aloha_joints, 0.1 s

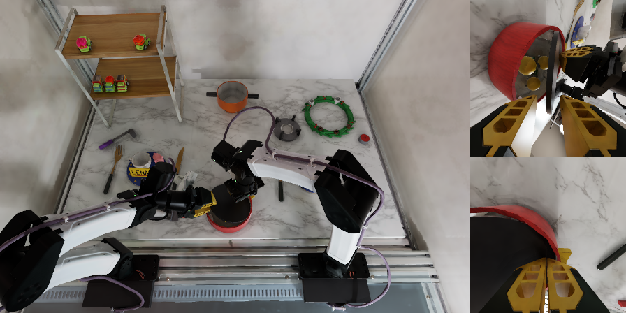R joints 53 106 73 -56 1 23, 210 -46 58, 1 0 -100, 47 -88 0, 0. L joints -33 70 20 6 40 -68, 164 55 91, 8 -85 -52, 23 -50 84, 29. Camera -109 -6 850, 50 -1 -86, -1 -100 1
[-0.581, 1.219, 0.349, 0.097, 0.698, -1.179, 0.31, 0.916, 1.854, 1.268, -0.971, 0.013, 0.401, 0.00]

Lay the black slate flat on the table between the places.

[-0.586, 1.218, 0.335, 0.145, 0.664, -1.205, 0.31, 0.915, 1.854, 1.259, -0.972, 0.005, 0.392, 0.00]
